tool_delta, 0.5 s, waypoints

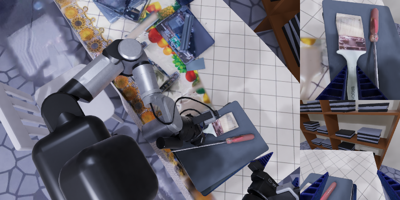R 427 705 -65, 71 26 65, 67 1 -74, 103. L 221 868 58, 69 73 1, 31 -28 -91, 21. Camera 1012, 0 98 21, 100 0 0

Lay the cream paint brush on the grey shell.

R500500500 L500500501500500500514
